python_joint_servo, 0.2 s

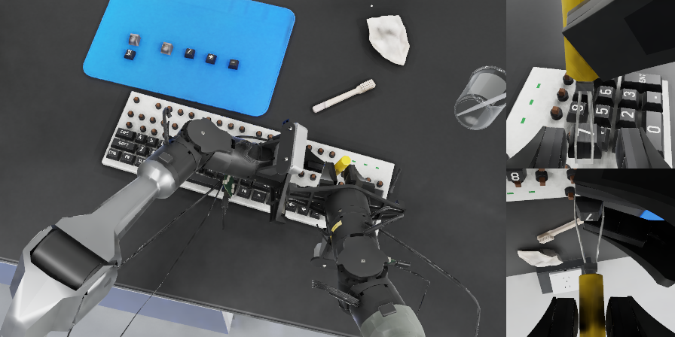R joints 30 105 -66 -83 14 -74, 459 -91 139, 82 18 -55, -12 98 16, 13. L joints -22 142 -110 -74 55 108, 467 -71 68, 10 -88 -47, -99 -7 -8, 25. Camera 114 -38 990, 36 8 -93, 21 -98 0
right.servo_j([0.516, 1.828, -1.152, -1.456, 0.248, -1.294])
right.gripper.move(0.013)
left.servo_j([-0.388, 2.475, -1.924, -1.284, 0.963, 1.886])
left.gripper.move(0.025)

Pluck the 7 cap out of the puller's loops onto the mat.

right.servo_j([0.517, 1.834, -1.159, -1.438, 0.260, -1.303])
right.gripper.move(0.000)
left.servo_j([-0.389, 2.472, -1.935, -1.319, 0.973, 1.879])
left.gripper.move(0.000)
